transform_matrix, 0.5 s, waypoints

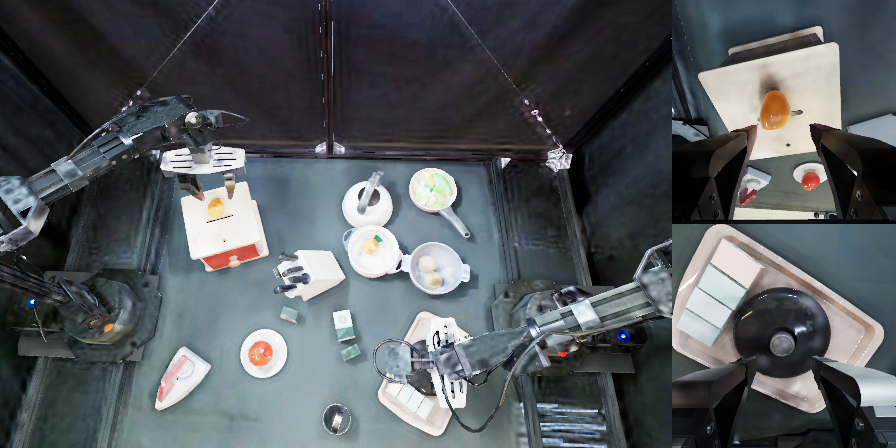R -88 -226 69, 1 1 -100, 100 3 1, 47. L 224 229 172, -17 1 -99, 9 -100 -2, 45. Camera -140 -26 922, 38 1 -93, 3 -100 0
right matrix: -0.027 1.000 0.008 -0.088 1.000 0.027 0.008 -0.226 0.008 0.008 -1.000 0.069; gripper: 0.047
left matrix: 0.982 0.092 -0.168 0.224 0.095 -0.996 0.006 0.229 -0.166 -0.021 -0.986 0.172; gripper: 0.045

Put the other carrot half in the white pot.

right matrix: -0.028 1.000 0.007 -0.088 1.000 0.028 0.010 -0.226 0.010 0.007 -1.000 0.069; gripper: 0.046
left matrix: 0.975 0.124 -0.182 0.226 0.121 -0.992 -0.028 0.236 -0.184 0.005 -0.983 0.167; gripper: 0.046
